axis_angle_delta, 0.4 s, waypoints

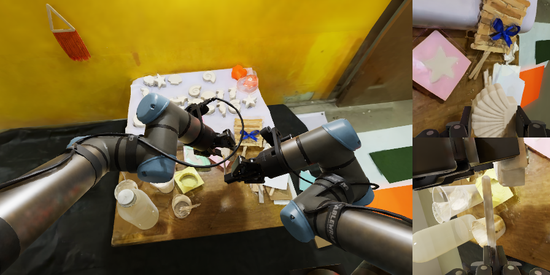R 328 -56 158, 0 77 -64, -21 -63 -75, 8. L 430 -69 134, 0 -64 -77, 0 -77 64, 47. Camera 128 33 732, 52 -6 -85, -11 -99 0

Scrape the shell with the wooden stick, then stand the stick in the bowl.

right position: -0.6 0.3 0.2; rotation: 0.44 -0.90 -0.03 0.2
left position: 0.0 0.0 0.0; rotation: -0.32 0.80 -0.51 0.1; gripper: 0.8
